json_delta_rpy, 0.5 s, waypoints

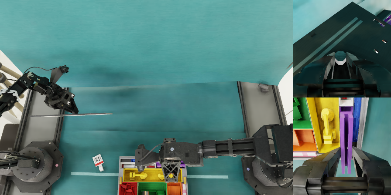R 11 -76 96, 0 -10 -100, 100 2 0, 18. L 196 303 168, -25 -61 -76, -21 -73 65, 17. Camera -147 -4 1031, 42 3 -91, 2 -100 -2

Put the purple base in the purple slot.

{"right": {"position": {"x": 0.9, "y": 2.2, "z": -12.7}, "rotation": {"roll": 0.0, "pitch": -0.1, "yaw": 0.2}, "grip": 0.08}, "left": {"position": {"x": -0.2, "y": -0.3, "z": 0.2}, "grip": 0.00}}
